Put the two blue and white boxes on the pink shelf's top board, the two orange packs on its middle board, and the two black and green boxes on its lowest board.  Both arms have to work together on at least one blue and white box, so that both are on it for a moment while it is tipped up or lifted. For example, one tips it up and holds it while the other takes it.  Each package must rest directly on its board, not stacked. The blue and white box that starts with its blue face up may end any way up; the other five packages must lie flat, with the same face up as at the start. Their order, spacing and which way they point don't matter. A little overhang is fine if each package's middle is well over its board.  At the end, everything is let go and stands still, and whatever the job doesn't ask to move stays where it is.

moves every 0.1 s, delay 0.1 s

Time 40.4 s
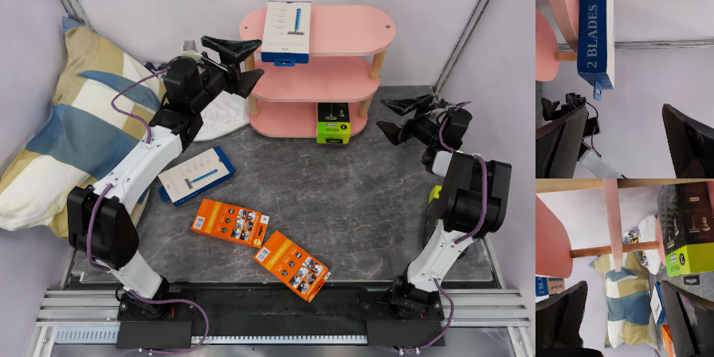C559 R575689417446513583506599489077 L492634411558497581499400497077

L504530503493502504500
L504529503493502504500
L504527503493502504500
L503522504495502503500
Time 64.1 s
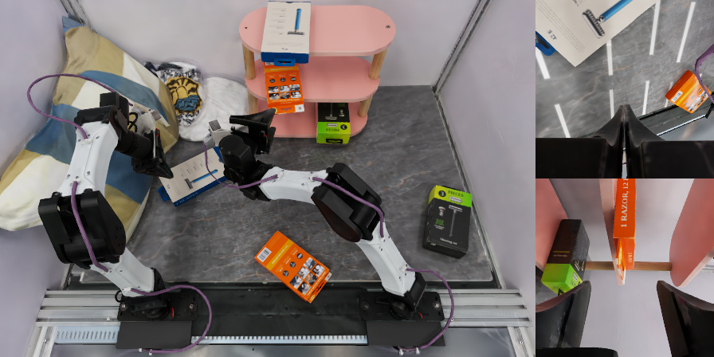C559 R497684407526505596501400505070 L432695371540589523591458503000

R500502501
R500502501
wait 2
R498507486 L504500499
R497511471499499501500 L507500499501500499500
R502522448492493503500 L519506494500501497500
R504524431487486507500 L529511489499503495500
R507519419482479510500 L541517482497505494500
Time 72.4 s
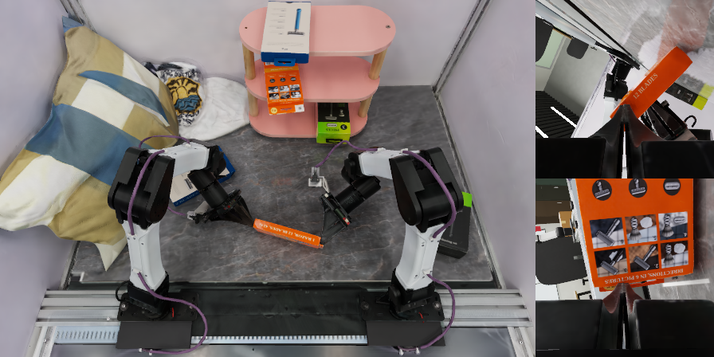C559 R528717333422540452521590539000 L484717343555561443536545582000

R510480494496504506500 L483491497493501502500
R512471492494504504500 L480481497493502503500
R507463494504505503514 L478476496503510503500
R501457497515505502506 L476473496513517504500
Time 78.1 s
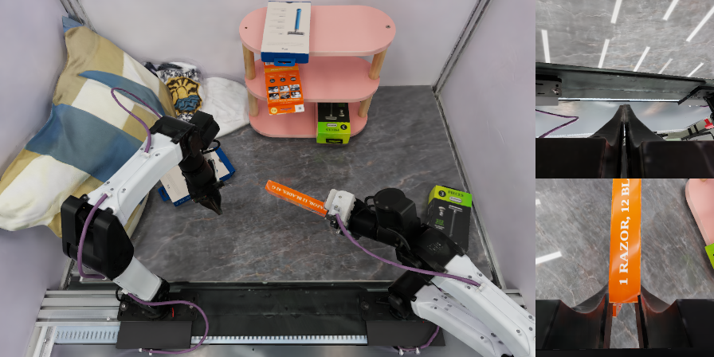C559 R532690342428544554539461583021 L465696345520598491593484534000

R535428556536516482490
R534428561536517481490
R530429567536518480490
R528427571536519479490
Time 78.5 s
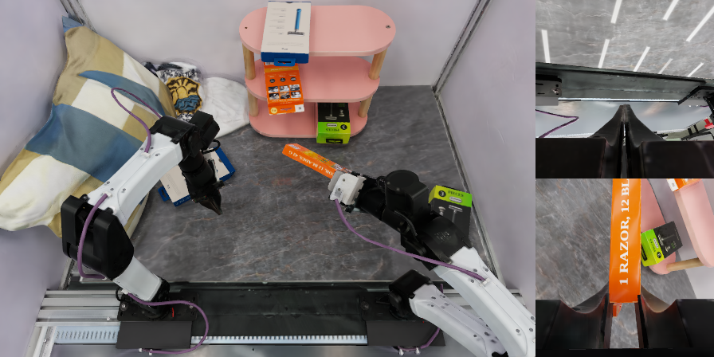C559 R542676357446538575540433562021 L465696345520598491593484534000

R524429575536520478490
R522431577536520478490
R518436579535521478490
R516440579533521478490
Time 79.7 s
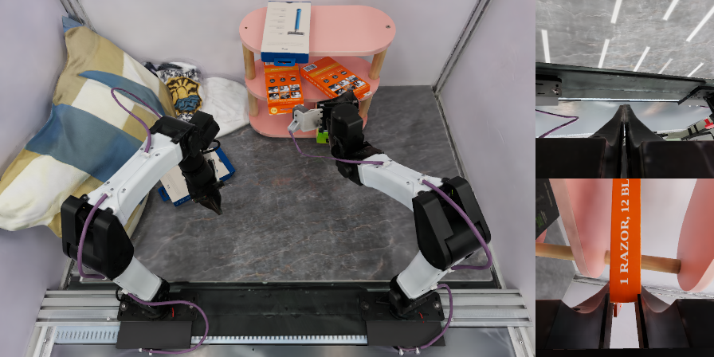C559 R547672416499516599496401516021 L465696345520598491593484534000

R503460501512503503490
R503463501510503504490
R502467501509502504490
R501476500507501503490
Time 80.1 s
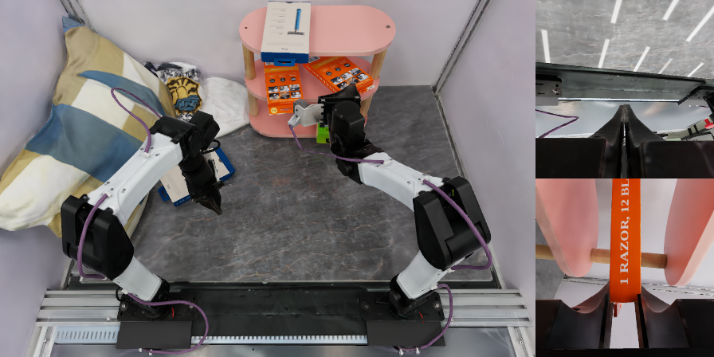C559 R548666417501510600497401510021 L465696345520598491593484534000

R501487498504500502490
R500495498
hold
R500502499
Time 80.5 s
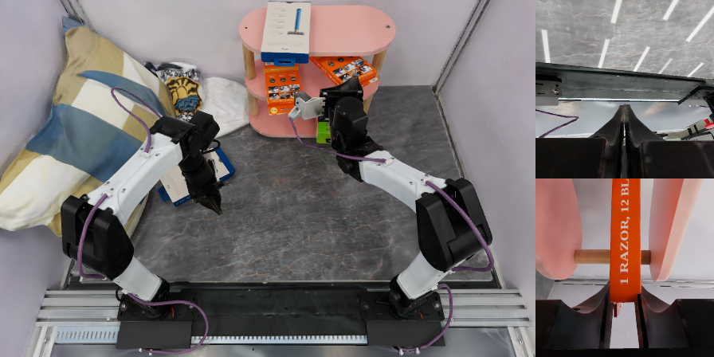C559 R548661417502504600500400504021 L465696345520598491593484534000

R499504500
R499504500
R499504500
R499504500
R499504500
R499504500
R499504500
R499504500
R500513506500499500490
R501522511502499501490
R501534516
R500547520500500500490
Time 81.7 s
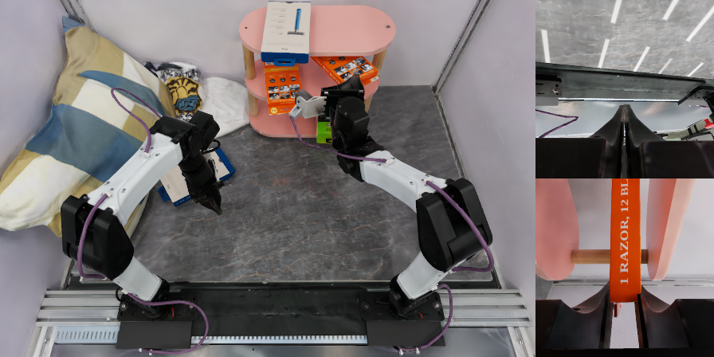C559 R549661418502502600501400501021 L465696345520598491593484534000

R499553519
R498548516
R499538510500499499490
R500531507
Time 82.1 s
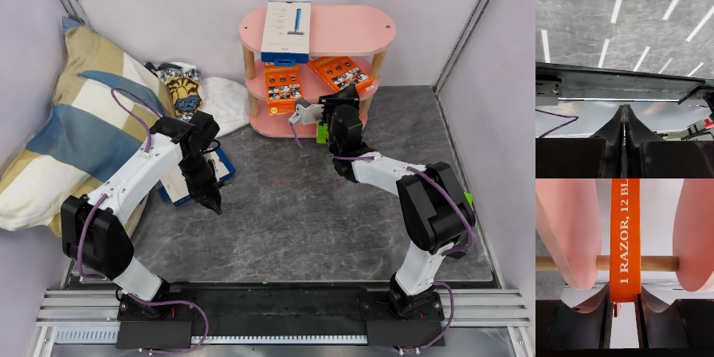C559 R549674423503504600500400504021 L465696345520598491593484534000

R499526503500499499506
R499524502
R499521501498500499519
R499520501498500499518
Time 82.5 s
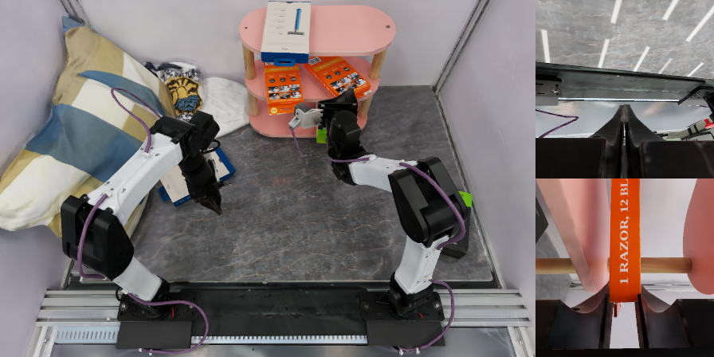C559 R549679424503503600501400503023 L465696345520598491593484534000

R499520501498500498538
R500522501497500498524
R500524497496500498527
R500524492496500498510
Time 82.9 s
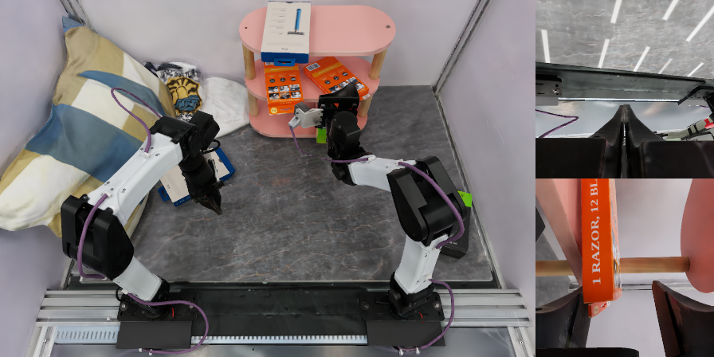C559 R549678424503501600501400501062 L465696345520598491593484534000

R500523483496500498507
R499520475497500498500
R500515465497501498500
R497507458
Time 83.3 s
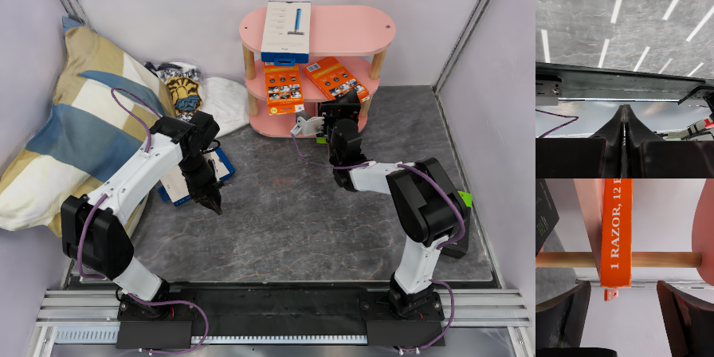C559 R550684420503504600500400504071 L465696345520598491593484534000

R494504454
R495505454499500499500
R497509468
R500511482
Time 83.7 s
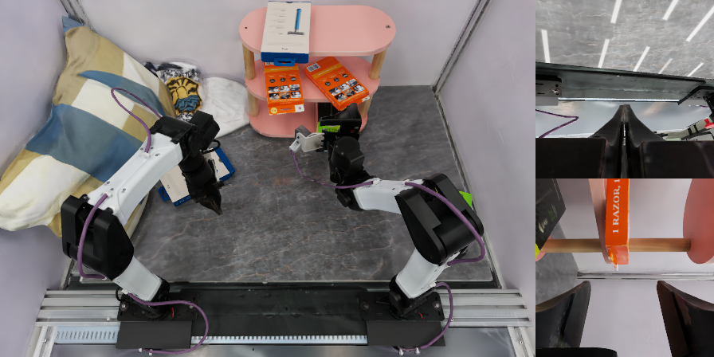C559 R549682407501503600500400503071 L465696345520598491593484534000

R500511493498502499500
R500514496497501499500
R500514496497501498500
R499515496496501498500
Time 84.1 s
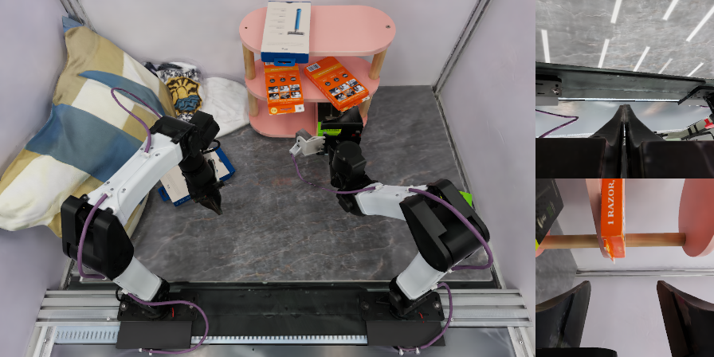C559 R549681405502502600501400502071 L465696345520598491593484534000

R499514497496501498500
R498511498497500499500
R499510500
R500509500
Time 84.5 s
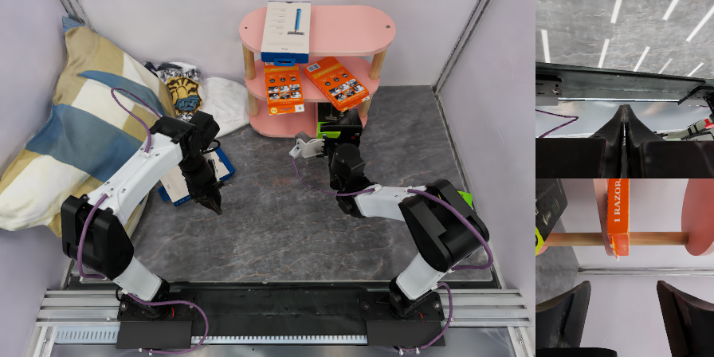C559 R549683403502503600500400503071 L465696345520598491593484534000

R499506501
R499503501
hold
hold
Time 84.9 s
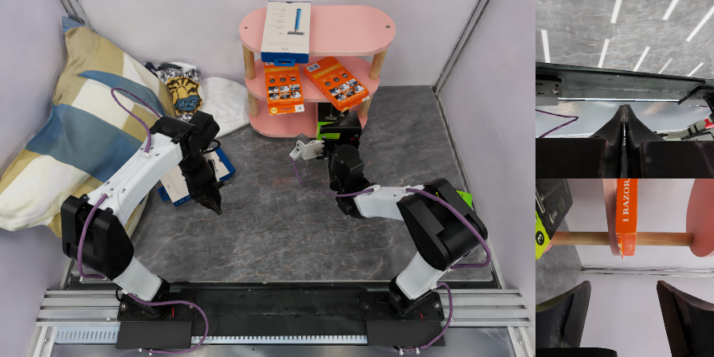C559 R549685403503504600499400504071 L465696345520598491593484534000

hold
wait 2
R495508491495496501500 L497500506502500502500
R490516482490491503500 L495501512505499503500
R479529475481482508500 L483510536511497507514
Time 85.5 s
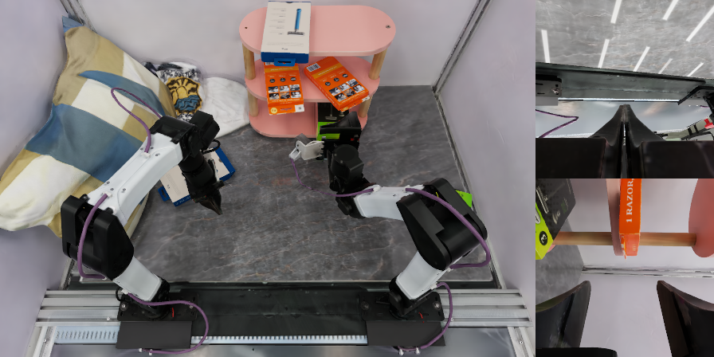C559 R549686403502507600500400507071 L466696345520598492593483534000

R470534472475475513500 L472520558516495511513
R465532472471471516500 L463528575519493514532
R464536469468469516500 L461532582521494516520
R467535466465469515492 L463530579521496517533
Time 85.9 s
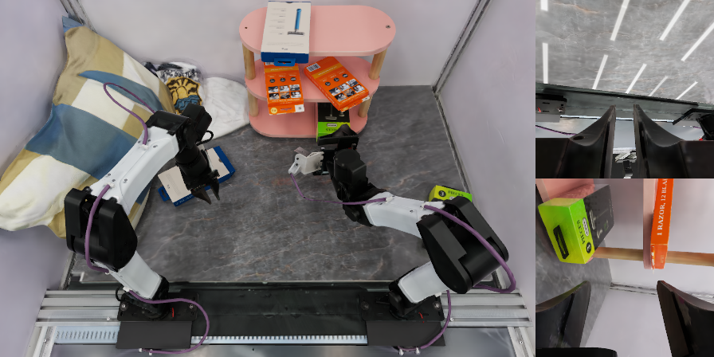C559 R542693396481525595506404527071 L459701357514599501591487539025

R470529463465469515492 L464526577521496517519
R471519462465470516482 L466522574521496516528
R469508461467471517487 L466520571520496516515
R466501458467471518477 L467517567519496516520
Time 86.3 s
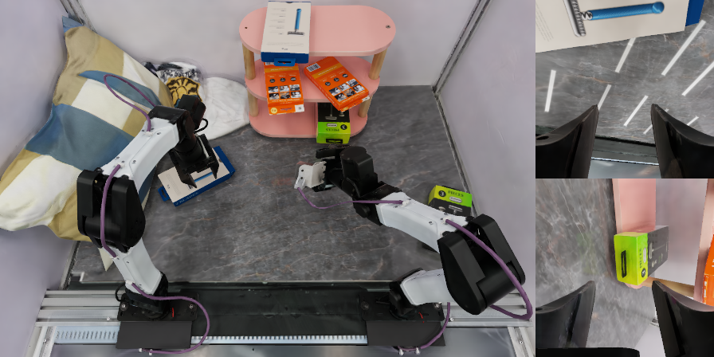C559 R535702386454549574506419558056 L450709376501599516590492543059

R466500455467471518485 L468514565519496516510
R466501452467472518476 L469511561518496516510
R465502450467472518485 L469508559518496516500
R463506448466473518477 L470506556517496515500
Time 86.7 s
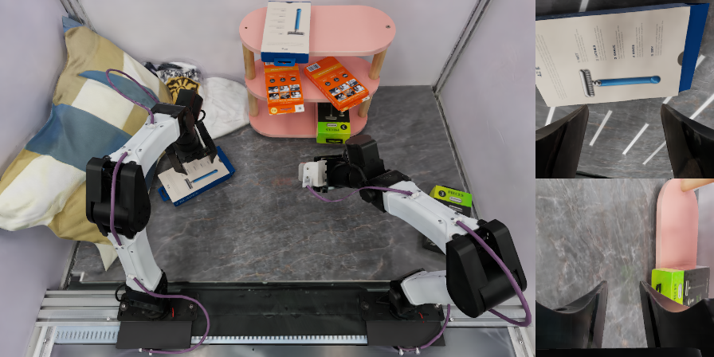C559 R526703376432558545500439579030 L443715391489595528588497546075

R461508448465473518487 L470505553517496515500
R460509448466474519486 L471504549516496514500
R458508448466474520494 L472503547515496514500
R458511448467474520490 L475503543515496513500
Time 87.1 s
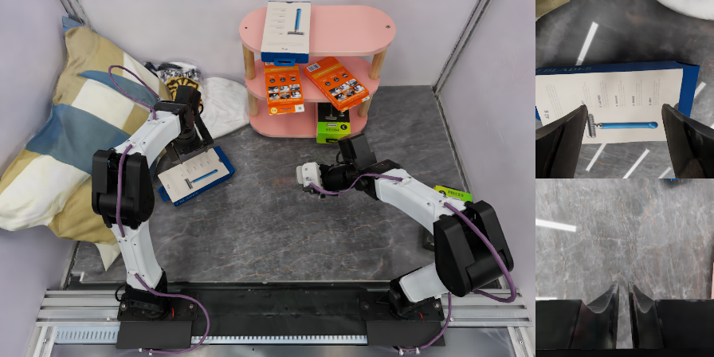C559 R517709364419557510488467594008 L437718403479591537587500549076

R457512449467473521500 L478504539514496512500
R466509461472478518500 L482508531511497509500
R476505473477482516500 L486513525509498507500
R486495485487489513500 L488524518506498506500
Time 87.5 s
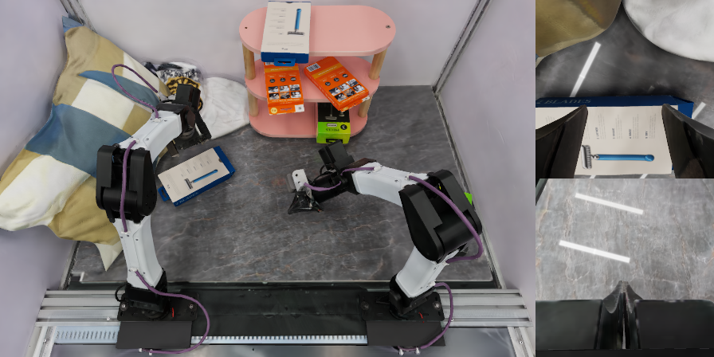C559 R507719352414546476471496596000 L433720411473586544586500551076

R491488492494493511500 L489533513505498505500
R494484494497495509500 L492533502503499506500
R495484495498496508500 L495528495502499505500
R496485496498496507500 L502514491503502505500
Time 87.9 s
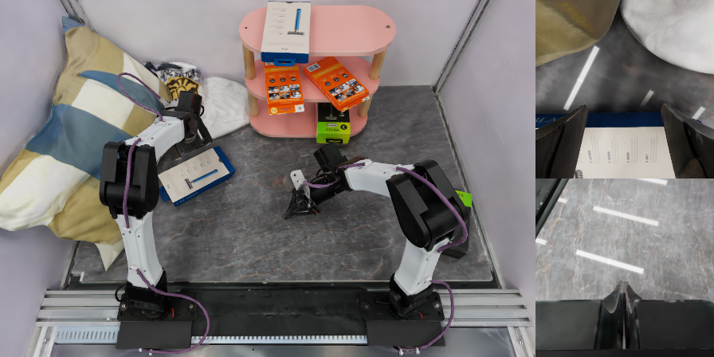C559 R505720351414540469467501594000 L433728412472585545586500552076

R496486496498497507500 L508504489504505505500
R496486496499497507500 L518499481504510505500
R496488497499497506500 L526493473505515504500
R498491498499498504500 L529489470506517503500
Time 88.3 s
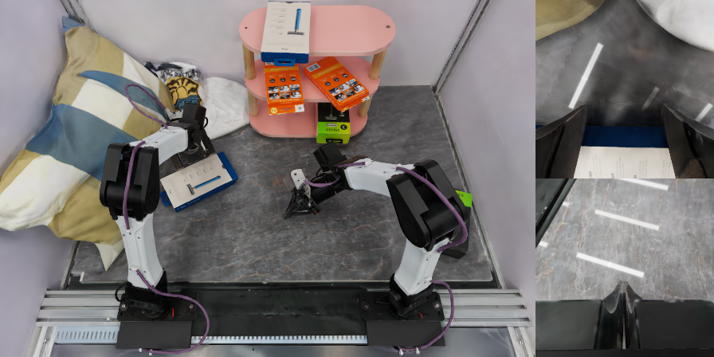C559 R505719350413538468465501594000 L435734406473585544588503548076

R498493499499499503500 L528488469506518503500
R500497499 L527490469506519502500
L526492467505519501500
L524494464505519501500
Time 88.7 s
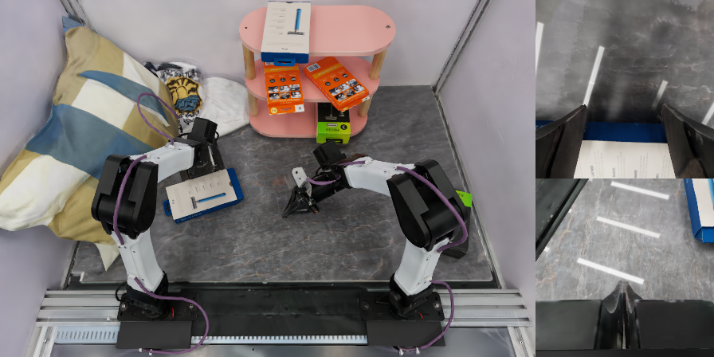C559 R504716350413534466464500593000 L444733394480585549595504532076

R501502500 L523494463504519501500
R501502500 L521495463504519501500
R501502500 L519496463504519501500
R501502500 L513498473503515501500
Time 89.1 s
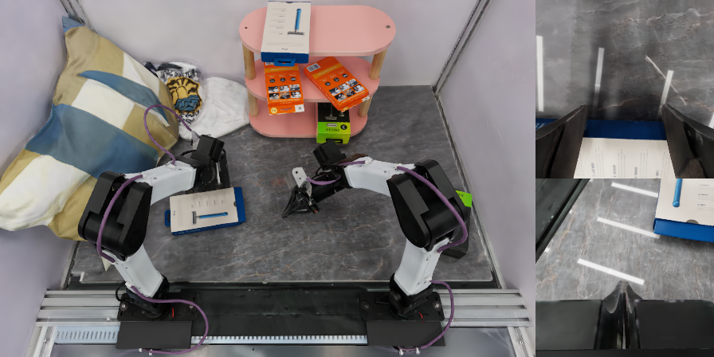C559 R504716350412534466464501593000 L450732381489585552599504515076

R501502500 L507499483502512501500
R501502500 L503488497501508502500
R501502499 L500478503500506502500
R497499500 L498467501499511500500
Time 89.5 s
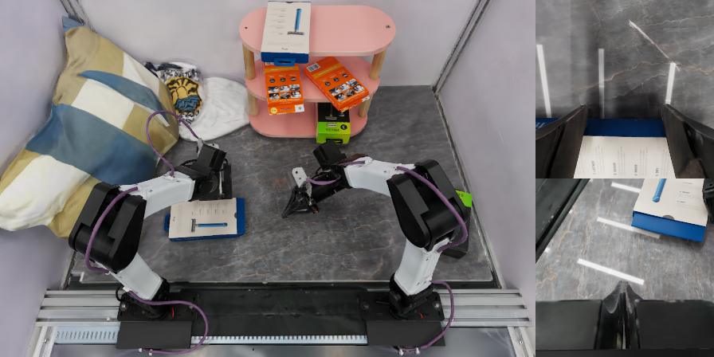C559 R504716350412534466464501593000 L453731375494585552600504505076

R492495501500499500500 L497459501499516498500
R480496502500497500500 L479464485500524493496
R468496502500495500500 L461473469500530489500
R463496503501494500500 L451484456501530487474
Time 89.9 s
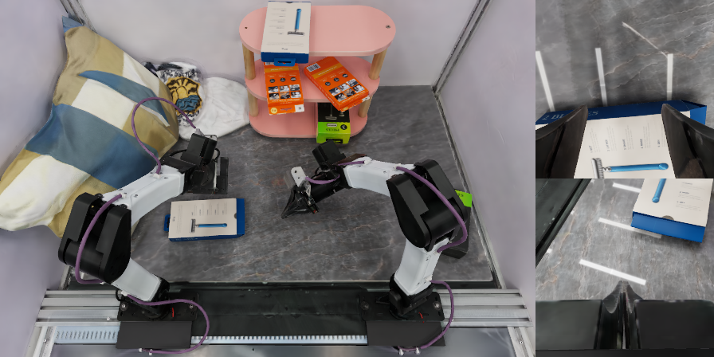C559 R502716349413534464463502593000 L450721374505586551600499492074

R465497503501495500500 L454493449502529487477
R474498504501497500500 L471497451504528486460
R478497506502498499500 L481499453506527486476
R480499506503498499500 L489498455509524486463
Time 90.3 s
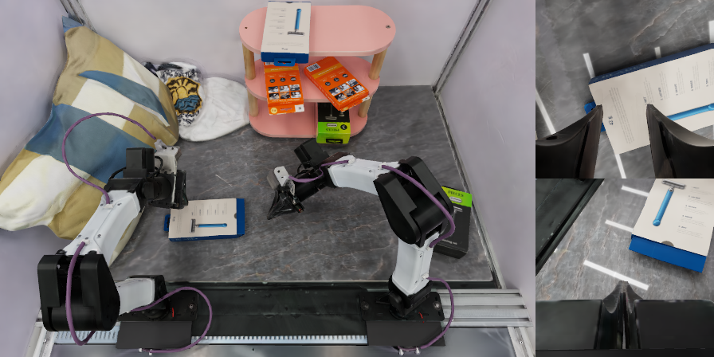C559 R493715348415533459457502590000 L432717361524583551596486477036

R480500506503498499500 L492496456513522485480
R484506505503498499500 L496502462514516487479
R487510505503499498500 L498508468513511488494
R490510506503500498500 L506510479509509491500
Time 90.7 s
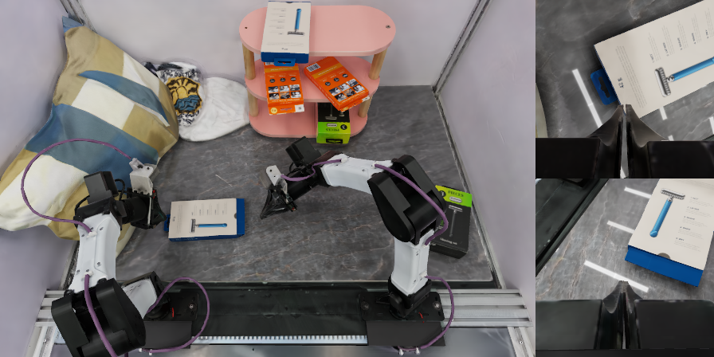C559 R489715348416532456455502589000 L424716349538574556592478467001

R492506506503500499500 L510506489507509494500
R493503506503500499500 L511502497505508497500
R493501506504500499500 L509501499505506498500
R494501506503500499500 L507503499503505498500
